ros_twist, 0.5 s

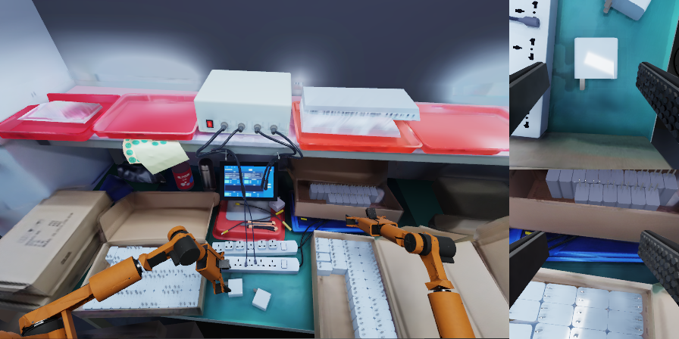R 613 -390 194, 74 1 -67, 2 -100 1, 73. L 422 97 85, 3 -34 -94, -100 -8 -1, 73. Base. Camera 53 0 961, 73 0 -68, 0 -100 0

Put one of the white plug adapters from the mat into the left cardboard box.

right_twist: {linear: {x: 0.000, y: 0.000, z: 0.000}, angular: {x: 0.00, y: 0.00, z: 0.00}}
right_gripper: {position: 0.073}
left_twist: {linear: {x: -0.005, y: 0.005, z: -0.032}, angular: {x: 0.01, y: 0.01, z: -0.02}}
left_gripper: {position: 0.073}
cmd_vel: {linear: {x: 0.000, y: 0.000}, angular: {z: 0.000}}
